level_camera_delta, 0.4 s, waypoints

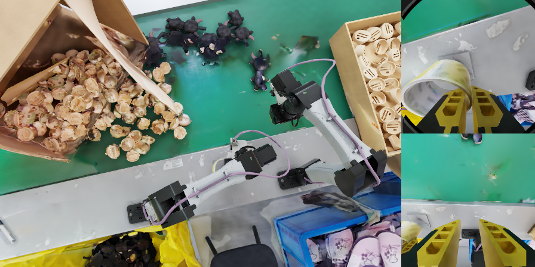R 281 952 217, 1 100 -1, 96 -1 28, 30. L 125 1009 31, -1 100 -3, 100 1 1, 6. Camera 1094, 0 99 16, 100 0 0

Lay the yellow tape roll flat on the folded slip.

R500500500500500500501 L508518499502496500494
